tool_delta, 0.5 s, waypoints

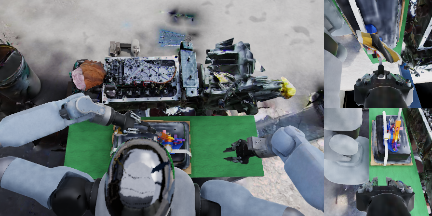R 273 1016 212, -45 89 4, 3 -4 100, 26. L -37 959 304, 81 58 -8, 17 -10 98, 20. Camera 1726, 1 92 38, 100 -1 0

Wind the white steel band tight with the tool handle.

R500500500500500500501 L495502505501502498480
